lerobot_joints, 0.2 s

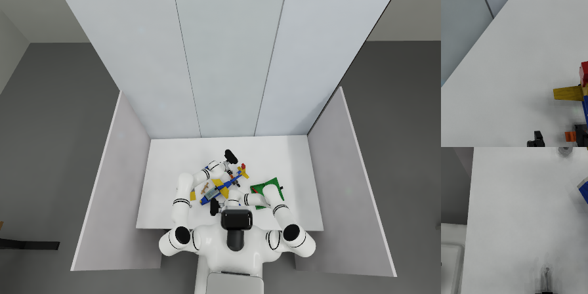R joints 63 122 -161 -58 57 49 -7, 217 58 19, 1 18 -98, 100 -1 1, 11. L joints -75 -104 154 45 109 38 177, 478 14 118, 35 -22 -91, -80 -58 -17, 49. Camera -90 41 1522, 46 2 -89, 0 -100 -2
{"right_j1.pos": 63.0, "right_j2.pos": 121.8, "right_j3.pos": -161.0, "right_j4.pos": -58.5, "right_j5.pos": 57.4, "right_j6.pos": 48.7, "right_j7.pos": -6.7, "right_grip.pos": 18, "left_j1.pos": -75.2, "left_j2.pos": -104.4, "left_j3.pos": 154.5, "left_j4.pos": 45.0, "left_j5.pos": 108.6, "left_j6.pos": 37.8, "left_j7.pos": 177.0, "left_grip.pos": 79}

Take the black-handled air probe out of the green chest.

{"right_j1.pos": 62.0, "right_j2.pos": 122.5, "right_j3.pos": -160.1, "right_j4.pos": -57.7, "right_j5.pos": 56.6, "right_j6.pos": 49.3, "right_j7.pos": -7.4, "right_grip.pos": 0, "left_j1.pos": -75.2, "left_j2.pos": -104.4, "left_j3.pos": 154.5, "left_j4.pos": 45.0, "left_j5.pos": 108.6, "left_j6.pos": 37.8, "left_j7.pos": 177.0, "left_grip.pos": 81}
